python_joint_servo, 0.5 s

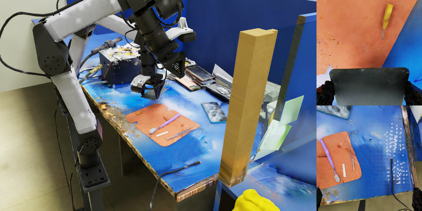R joints -14 76 99 -84 -6 -11, 273 -279 308, 49 -1 -87, -3 -100 0, 94. L joints -35 114 92 -66 -2 109, 319 13 76, 4 0 -100, -58 81 -2, 73. Camera -76 -936 606, 36 79 -50, 91 -42 0
right.servo_j([-0.251, 1.332, 1.736, -1.470, -0.103, -0.197])
right.gripper.move(0.094)
left.servo_j([-0.612, 1.990, 1.612, -1.154, -0.030, 1.897])
left.gripper.move(0.073)

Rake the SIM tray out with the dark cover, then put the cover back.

left.servo_j([-0.902, 2.063, 1.647, -1.140, -0.035, 1.841])
left.gripper.move(0.060)
